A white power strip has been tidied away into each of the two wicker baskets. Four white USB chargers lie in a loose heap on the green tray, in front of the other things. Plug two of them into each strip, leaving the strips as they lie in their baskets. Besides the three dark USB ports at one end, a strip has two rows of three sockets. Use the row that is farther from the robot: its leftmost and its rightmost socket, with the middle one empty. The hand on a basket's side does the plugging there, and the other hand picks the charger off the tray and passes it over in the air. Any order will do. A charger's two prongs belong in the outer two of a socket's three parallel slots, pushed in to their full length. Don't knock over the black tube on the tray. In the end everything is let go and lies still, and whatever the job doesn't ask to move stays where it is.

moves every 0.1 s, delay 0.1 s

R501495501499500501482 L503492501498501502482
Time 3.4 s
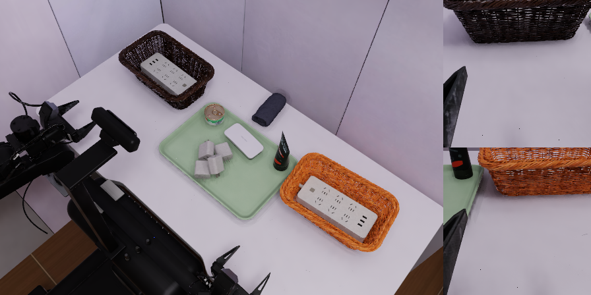C557 R523747335569498572572501431094 L404748449570503571571505430094

R502490501497501502482 L506482502497502503482
R504484504495501504491 L514471506495503506491
R507480506494501506500 L521467510493505508500
R510481508493501506500 L526470512493506508500
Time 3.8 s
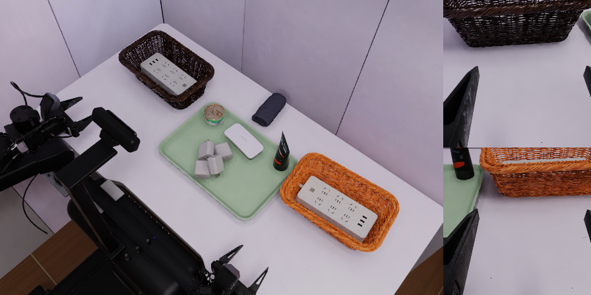C557 R523742336569503573573501431077 L407741450572510569569505427076

R511483510493501506500 L533476508493509508500
R510487509493501506500 L529482508494507507500
R512488510494501505500 L531485504495509506500
R513488512494501505500 L535488500495511506500
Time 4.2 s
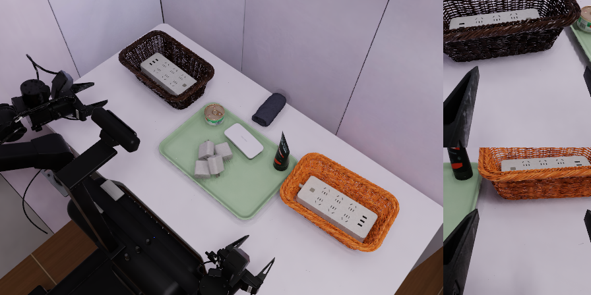C557 R527736339569513572572500431077 L417732453577522560560505420076

R513488513494500505500 L535489499496511505500
R516489513494501505500 L536492496496512505500
R515491516494500506500 L537493493496512505500
R516492516494500506500 L537494491497512505500
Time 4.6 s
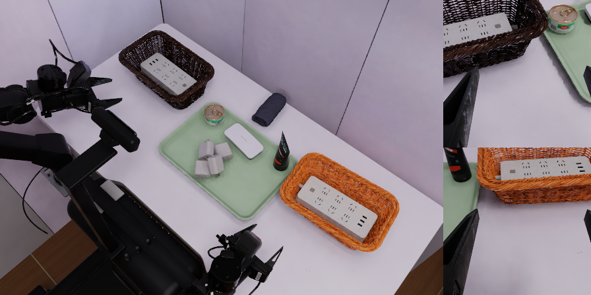C557 R531731344567522571572500431077 L430728451584531546547504412076

R517494517494500505500 L536497489497511505500
R520496517493501505500 L536499487497511505500
R519496519493500505500 L537500486497512505500
R513498512496501503500 L524500492498507503500
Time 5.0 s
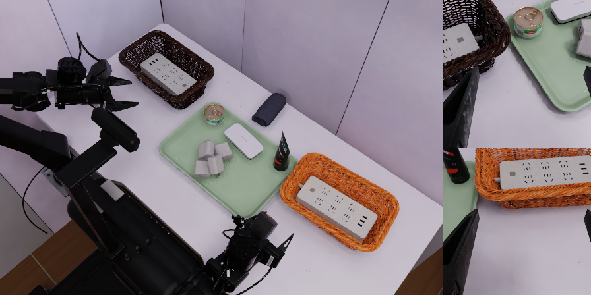C557 R537728350565531569573500431077 L444727446588538530532503405076

R513501512496500503500 L523502490499506503500
R516499516496500504500 L528501485499509504500
R521499519495501505500 L534501481498511504500
R515501513496501504500 L523502489499506503500
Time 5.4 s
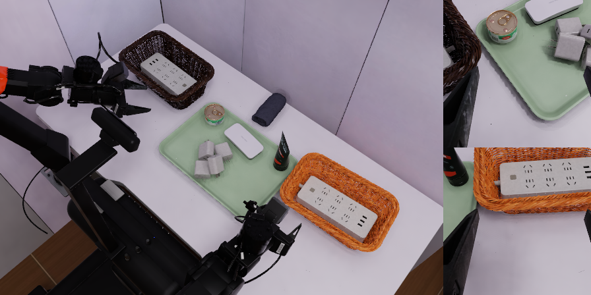C557 R542727356563537568573500432077 L454727441588543520521502402076

R515504513496500504500 L521504487499506503500
R517504516495500504500 L525504482499508503500
R520504517495501504500 L528504480499509503500
R515504512496501503500 L521505486499506503500
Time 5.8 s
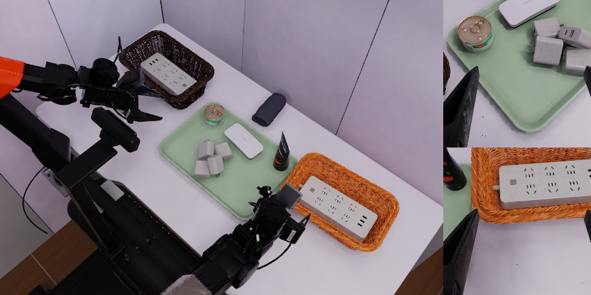C557 R549727363561544566573501432077 L464730433587548508509501400076

R512505510497500503500 L516504488499505502500
R511504509497500502500 L514503488500505501500
R511504508497501502500 L513502488500504501500
R510504506 L512501490500503501500
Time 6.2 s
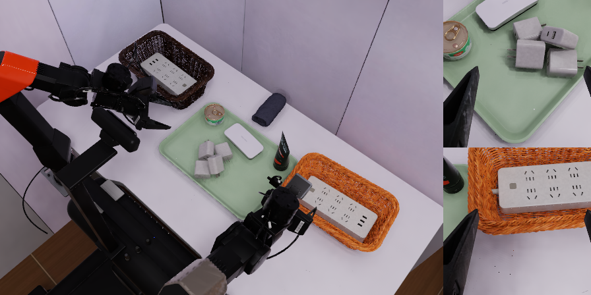C557 R552729367559549564573501432077 L469732428586551502502500400076

R508503505 L510500493500503500500
R507502504499500501500 L508500495
R507500504 L507500495500502500500
R507500503499501500500 L507499495
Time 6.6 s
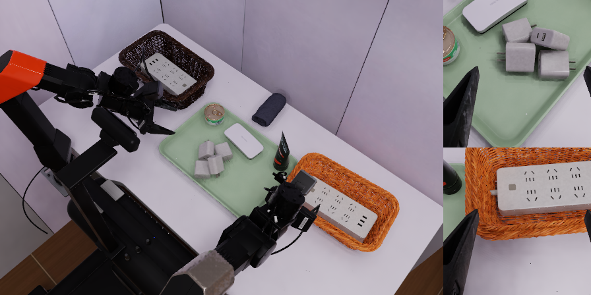C557 R554730368558550564573501432077 L472733426585552500500500400076

R506502503498501501500 L507498496499502500500
R505501503 L506499496
R504501501 L505498498
R503500500 L502498499
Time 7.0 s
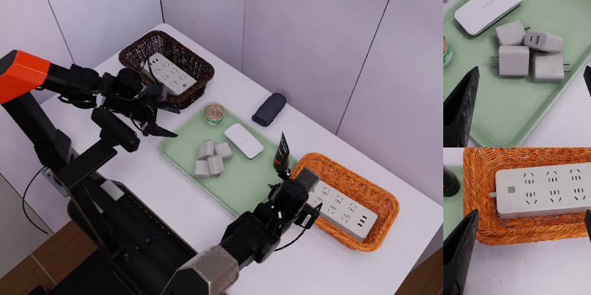C557 R556730370558552563573501432077 L474734424585553497497500400076

R502499499 L502497500
R502499499 L501496501
L501496501
L501496501
L501497501
L501498501
L501498501
hold
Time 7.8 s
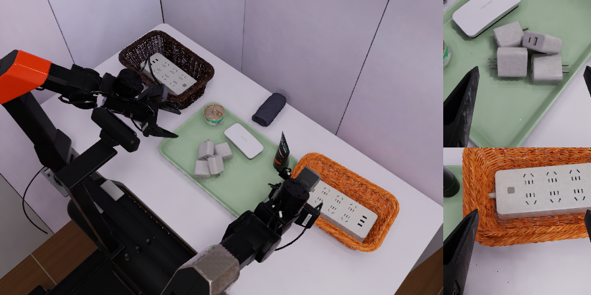C557 R556730370558552563573501432077 L474733424585553497497500400076

hold
hold
hold
L501503501504503501482
L503506501507506502482
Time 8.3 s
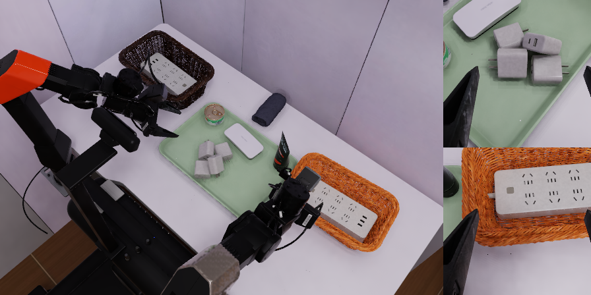C557 R556730370558552563573501432077 L474733424585552497495502400068

L506511502510509503491
L507515503512511504500
L507517504513512504500
L507516504513512504500
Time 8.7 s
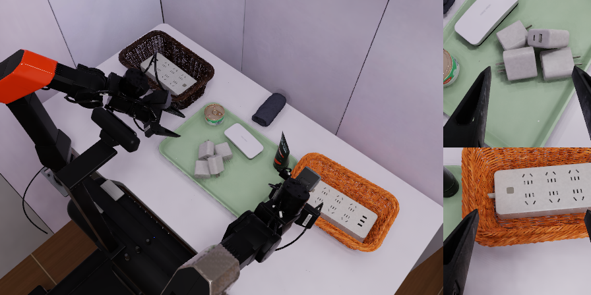C557 R556730370558552563573501432077 L476736424583555493481516403059

L507517505513512504500
L507517504512513504500
L507517505512513504500
L507517505512514503500
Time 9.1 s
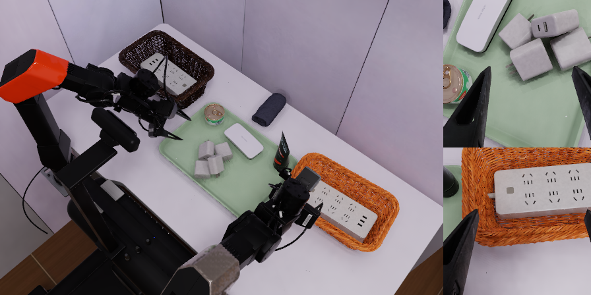C557 R556730370558552563573501432077 L479742425579560488462533414059

L506517505511514503500
L506518506511514503500
L506517506511514502500
L505517506511514502500
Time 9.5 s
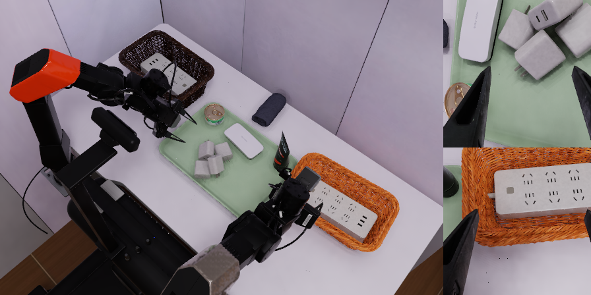C557 R556730370558552563573501432077 L481748427574565482442548434059

L505517506510515501500
L505517506510515501500
L505519507510514501500
L504518506509515500500
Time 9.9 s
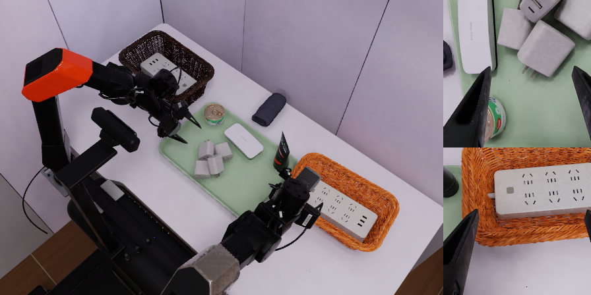C557 R556730370558552563573501432077 L483753428570567477431556454059

L504518506508516500500
L504517507508515500500
L503512505505508500500
L501511504504507500500
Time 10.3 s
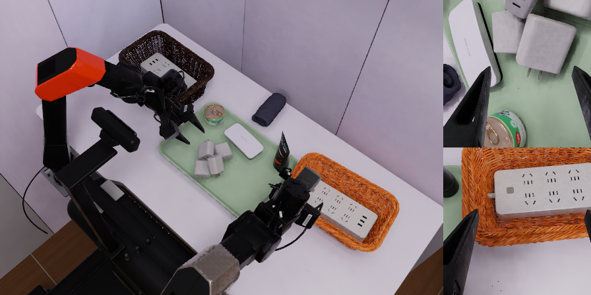C557 R556730370558552563573501432077 L485759430565570470424561478059

L501510504505510499500
L502510505504508499500
L501509504502505500500
L501508503502506499500
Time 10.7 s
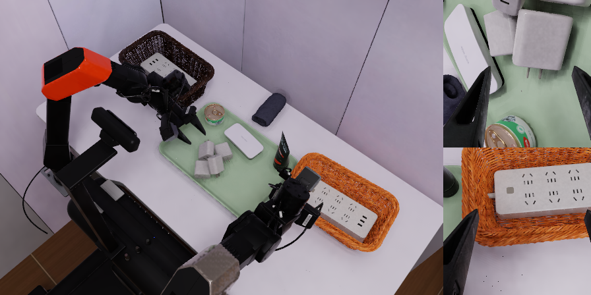C557 R556730370558552563573501432077 L485762431563570467424564491059

L501507503504508499500
L501508504504508499500
L501507503502506499500
L500505503
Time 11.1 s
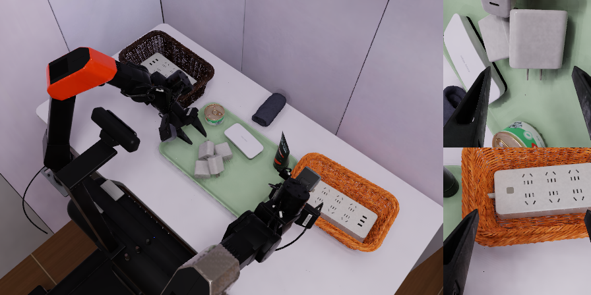C557 R556730370558552563573501432077 L486764432561570464425566502059

L500503501
hold
hold
L501503500503498500500
L502504500505496499500
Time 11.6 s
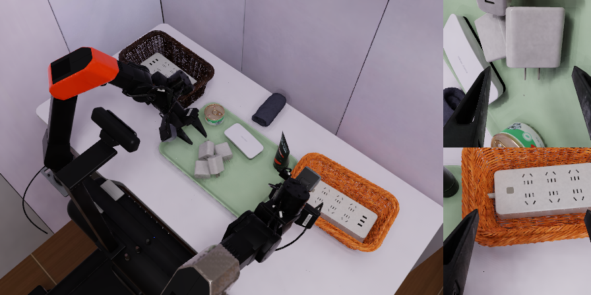C557 R556730370558552563573501431077 L486765433561571464425566503059

L502505497506495498500
L501507495507494499500
L502506495505496499500
L503505494
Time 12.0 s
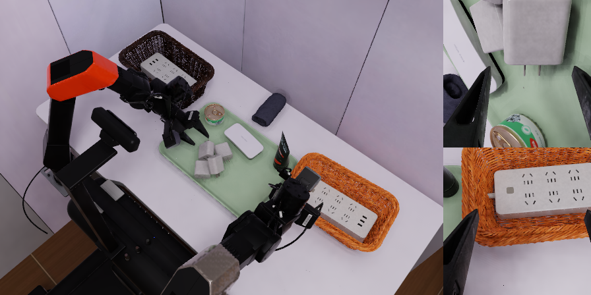C557 R556730370558552563573501432077 L488767433565572476426567502059

L503506497502498500500
L503507497502498500500
L501507496
L502507497
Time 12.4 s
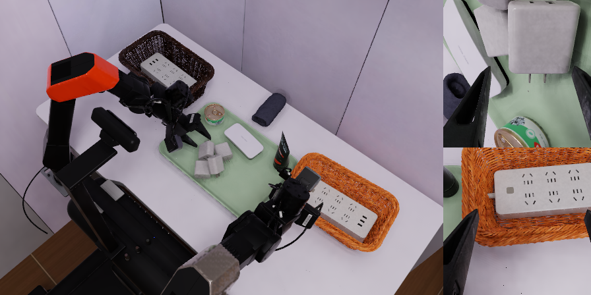C557 R556730370558552563573501432077 L489768432567572479427569503059

L503507498
L504508497
L505508497
L505508497
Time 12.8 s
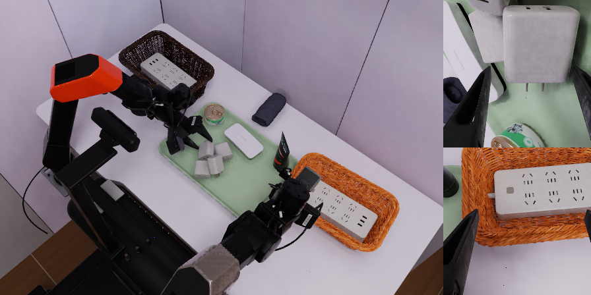C557 R556730370558552563573501431077 L491770431566572479427568503059

L505507497
L503504498
L501503499
L500503499501500501460
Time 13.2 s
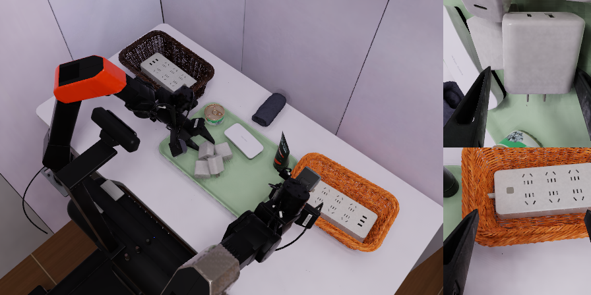C557 R556730370558552563573501431077 L492771431566572479427568503059

L499503499501500501460
L500501498500500500460
L500501498500500500460
L500501499500500500460
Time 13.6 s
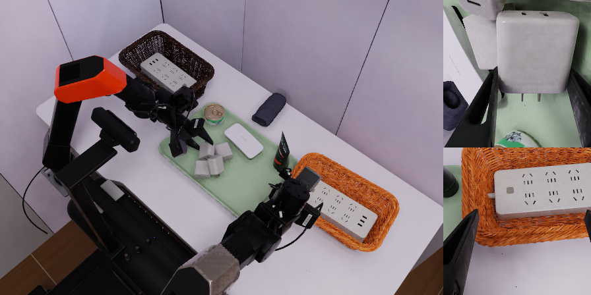C557 R556730370558552563573501431077 L492772431566572480427568503047

hold
hold
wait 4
R497500503501497499486 L500489500
R494499506503495499486 L501477500
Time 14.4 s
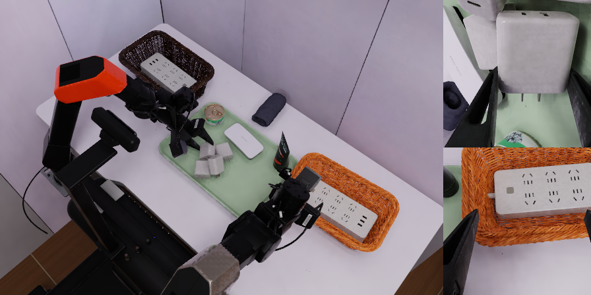C557 R556730370558552563573501432074 L492772431566572480426568503047

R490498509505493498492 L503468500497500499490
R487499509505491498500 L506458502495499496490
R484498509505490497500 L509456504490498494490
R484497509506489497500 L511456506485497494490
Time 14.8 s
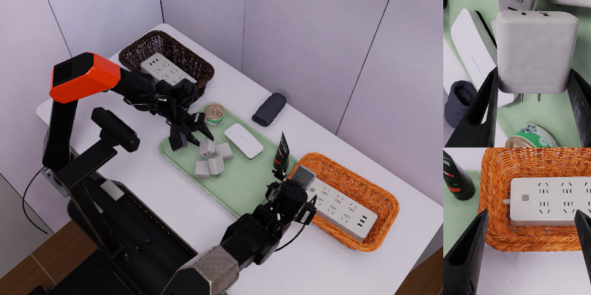C557 R552729374552545572580502441063 L493760429566570473426568496047

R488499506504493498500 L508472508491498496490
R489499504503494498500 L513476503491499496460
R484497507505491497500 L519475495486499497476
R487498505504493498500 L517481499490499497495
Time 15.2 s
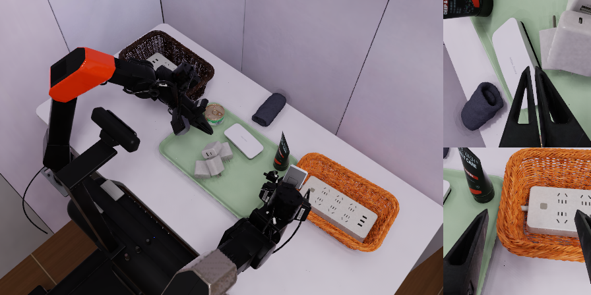C557 R547728377545539581587503450063 L499747428571560462431570482000

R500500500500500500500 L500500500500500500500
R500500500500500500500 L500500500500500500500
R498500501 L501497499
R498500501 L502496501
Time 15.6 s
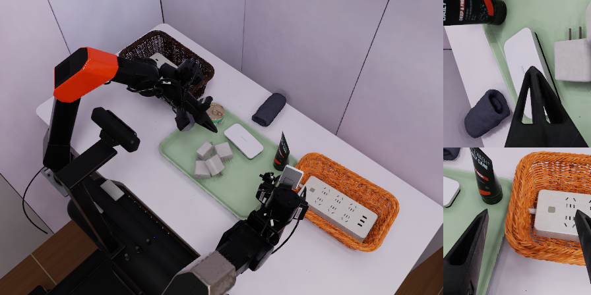C557 R547728377544538581587503452063 L500747428571559461431570481000

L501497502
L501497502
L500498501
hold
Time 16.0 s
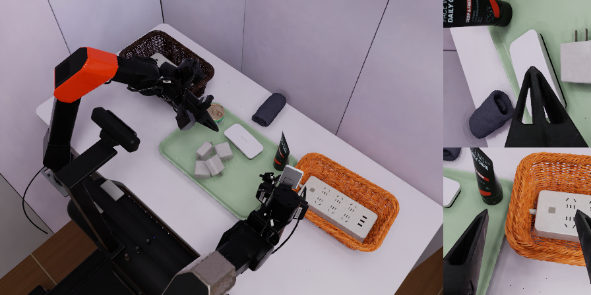C557 R547728377544538581587503452063 L501746428571558461432571481000

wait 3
L490506497501501504540
L481511494502501506540
L484508495502501504540
L486506495502502503540
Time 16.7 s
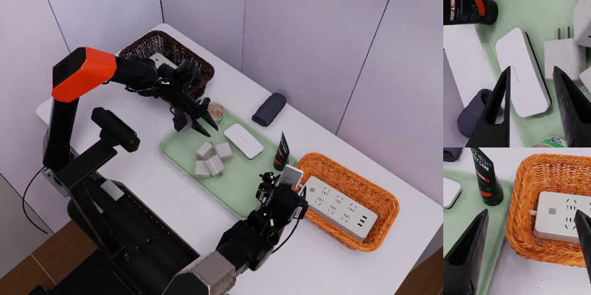C557 R547727377543538582588503452063 L496749427568562461428567481044

L487506496503502504531
L487507495502501504515
L490505495502501503500
L491504497
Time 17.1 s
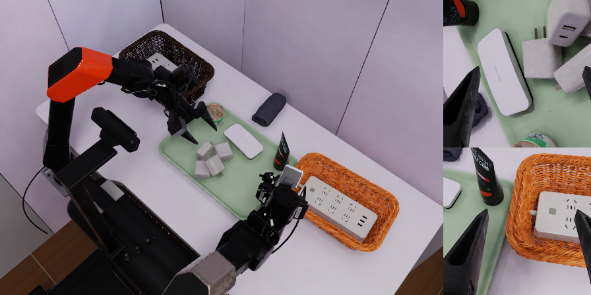C557 R547727377543538582588503452063 L492751426564566461425564484075

L492503497501501502500
L492503498
L493503497502501502500
L493504497502501502500
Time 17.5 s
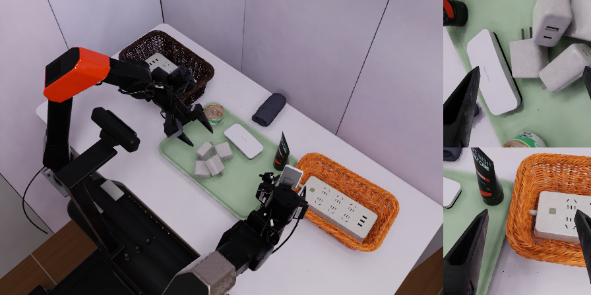C557 R547728377543538582588503452063 L489753425562569462423561485075

L496502498
L498501499
hold
hold
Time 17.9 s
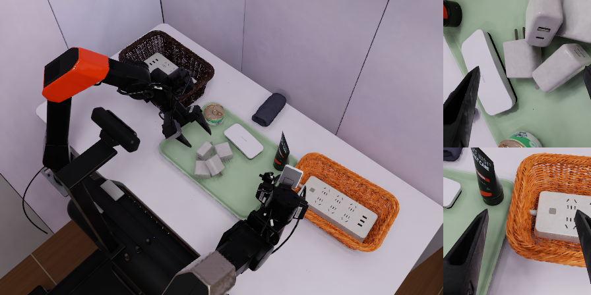C557 R547728377543538582588503452063 L488753424561569462422561485075

R499505500497498499500 L502499501504502501467
R497510500494495498500 L506499503506504502467
R495517500490492498500 L512496504508506503481
R495522500487490498500 L513497505510506504500
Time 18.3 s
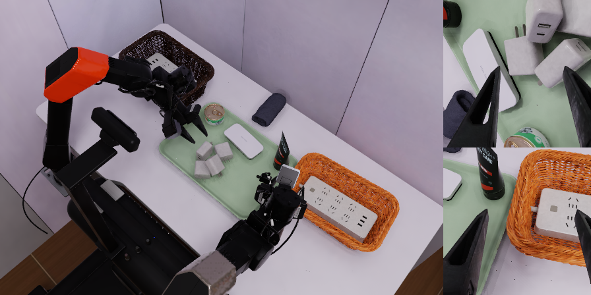C557 R544731377538543582591496459063 L489752426557574464420560494043

R495523500486489498500 L512498504511508505500
R495522499487488498500 L510498504512509506500
R494521498488487499500 L508501504512509506500
R493521498488487500500 L506504503511510506500
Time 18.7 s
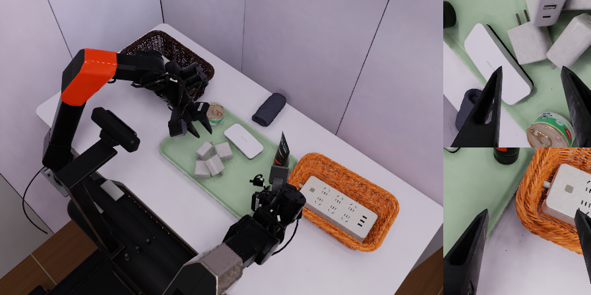C557 R541739377526554580596487477063 L491751427549582470416554511043

R492519497489487500500 L503509502511511507500
R492518496490486500500 L503512503511511507500
R491517495490485500500 L501516502510511507500
R491516496491486501500 L500517502509511507500
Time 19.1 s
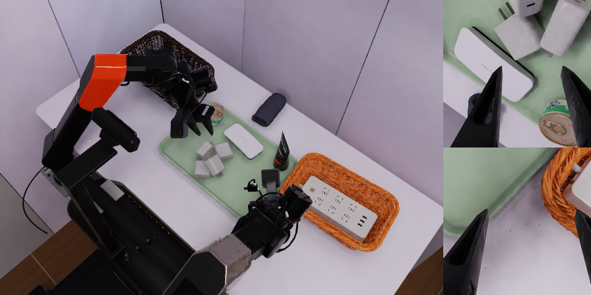C557 R535747375508567574598483504063 L492754429536591479416541535043

R495510498495492501500 L500512501506507505500
R496508497496493501500 L500511501505506504500
R494507496496491501500 L499511502505507504500
R495507496496492502500 L499510501505506504500
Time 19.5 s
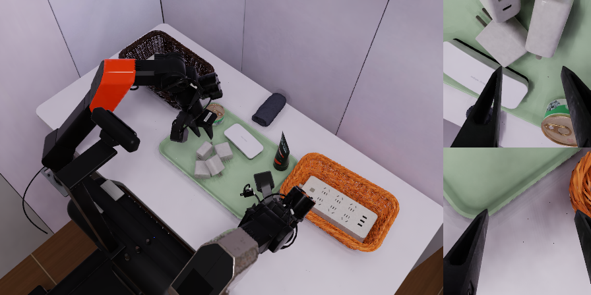C557 R532750374499571571597484518063 L491758430528594483417533545043

R497505498497494501500 L500508501504505503500
R498504498498495501500 L499507500503505503500
R497503498499494501500 L499507501503505503500
R497503497498494502500 L499507501504505503500
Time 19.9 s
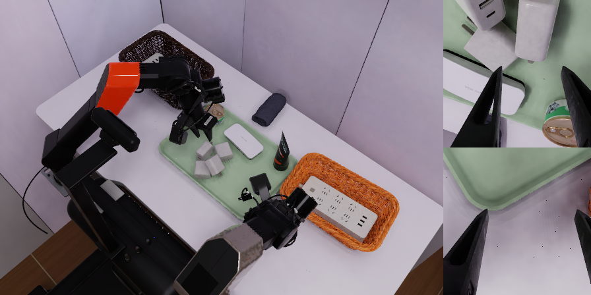C557 R530752373490573568595486529063 L490760431523596486420527553043

R496504497498495502500 L499507500504505503500
R498503499498497501500 L500506499502504502500
L500503500
L500501500
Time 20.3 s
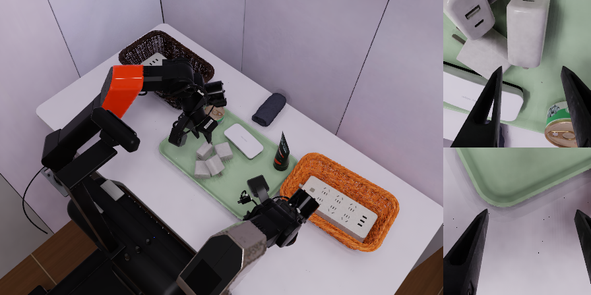C557 R528754372485574566593488535063 L489763431519597488422522558043

R502499500
hold
hold
hold
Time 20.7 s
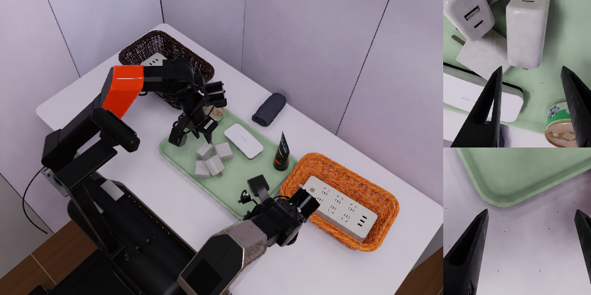C557 R528753372485574565593488535063 L489763431519597488422522558043

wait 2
L501503500
L502506500
L502508499
L501508499
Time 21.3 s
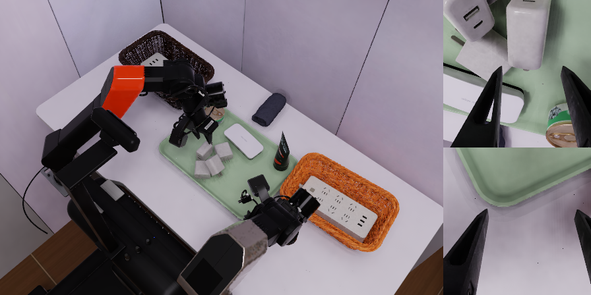C557 R528753372485574565593488535063 L490764431519597488422522559043

L501508498500500501500
L502508498
L502507499
L502508499
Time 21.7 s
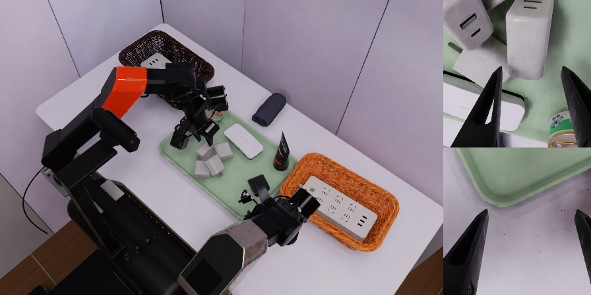C557 R528753372485574565593488535063 L490766430519598488422522559043

L502508499500500501500
L502509499
L502509499
L502509498500500501500
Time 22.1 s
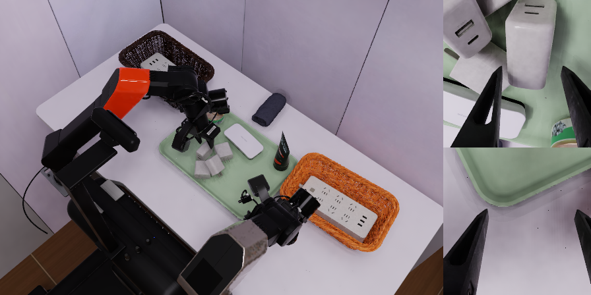C557 R528753372485574565593488535063 L491769430518598488422521559043

L501509498
L502509498499500501500
L501506499
L501504500
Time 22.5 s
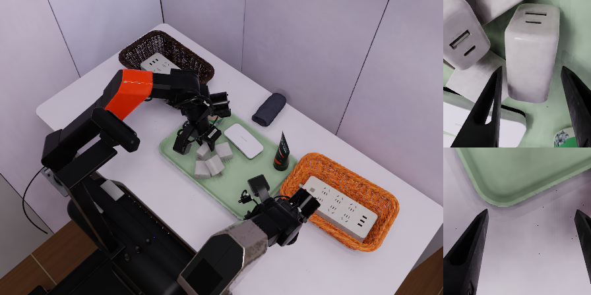C557 R528753372485574565593488535063 L491772430517598488422520559043

hold
L501501500500499500460
L501501500500499500460
L500501500500499500470
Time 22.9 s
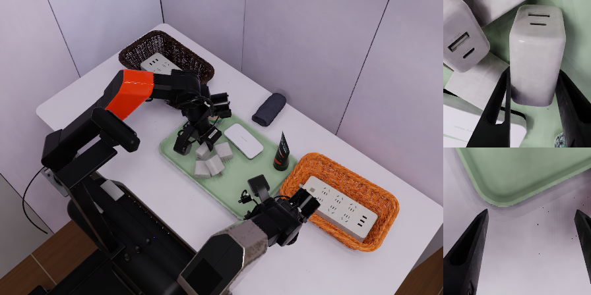C557 R528753372485574565593488535063 L492772430517598488422520559030

L500501500500500501470
L500501500500500500470
hold
hold
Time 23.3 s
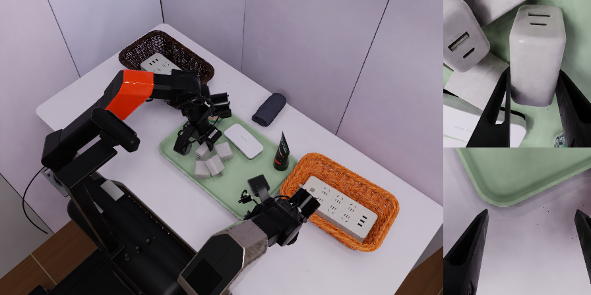C557 R528753372485574565593488535063 L492772430517598488422520559031

hold
hold
R500499502502497498500 L501490500500500499490
R499498504504495495500 L501479499500500497490
R499497506505492493500 L501468498499499494490
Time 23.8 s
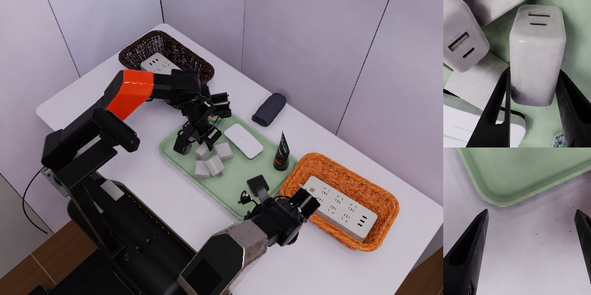C557 R529753373485573566591484538063 L491771430516598488422520559031

R497496506506490491500 L500461496497498492490
R495495506507489491500 L497457492494496490490
R495495506507489491500 L495456489492494489490
R496497504505493494500 L494466492494496492490
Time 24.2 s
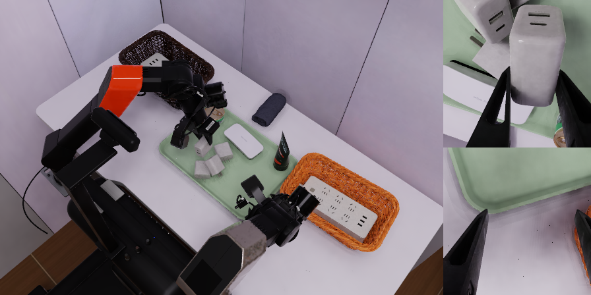C557 R528751375484569571582469549063 L491758427526595482421532552031

R496496505505493493500 L496468490492496491490
R495495506507490490500 L497467485487493490490
R494493507508488489500 L507475483486493490490
R494494506507489489500 L518480483486494489490
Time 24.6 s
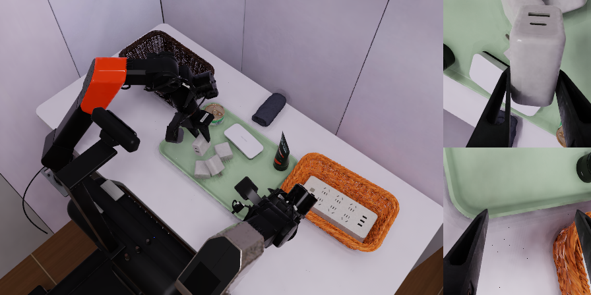C557 R528749377484566574572457554063 L491750422537589472421546541031

R494494505507490490500 L527492482486496490490
R494494505507490490500 L530501481486497492490
R495496503505493493500 L522503486490498495490
R495496503505493493500 L521504485490499496490
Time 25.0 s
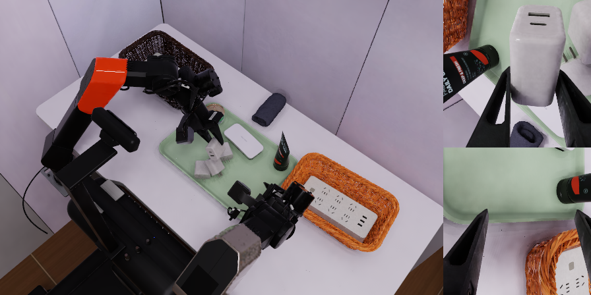C557 R526747380483561578556441559063 L503748414550575458426563524031

R494495504506491491500 L527503482486498495490
R495496503505493494500 L521501486490499495490
R494496503505493493500 L519503484490501496490
R494495504506491491500 L522502481486501496490
